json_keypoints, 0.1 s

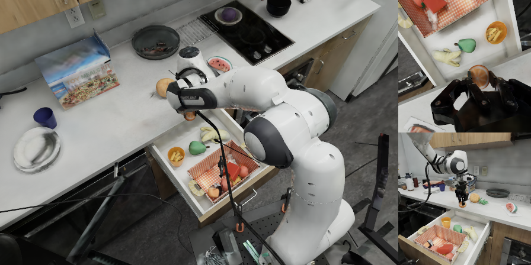R 612 158 268, 2 2 -100, 11 99 2, 43. Camera -86 351 1239, 51 -17 -84, -32 -95 0
{"arm": {"points": [608.8, 155.9, 387.5, 608.2, 126.5, 267.0, 615.1, 188.8, 268.1]}}

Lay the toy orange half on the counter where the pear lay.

{"arm": {"points": [645.1, 178.4, 386.5, 642.1, 166.4, 266.6, 647.8, 189.0, 266.5]}}
